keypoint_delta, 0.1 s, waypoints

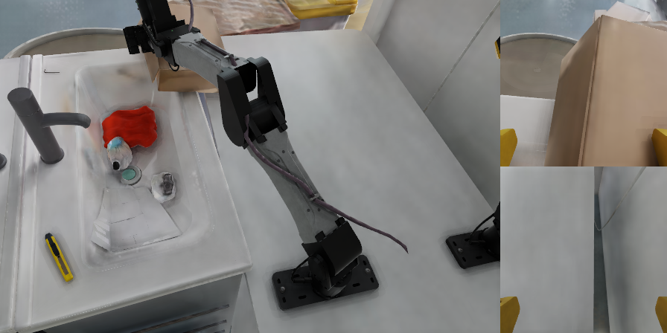R 568 368 590, -11 89 45, 97 0 24, 94. L -197 554 817, -31 47 83, 93 -4 36, 94. Camera 670, 7 80 59, 100 -9 0

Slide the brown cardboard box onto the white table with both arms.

R500500500 L510513502500513493501510493
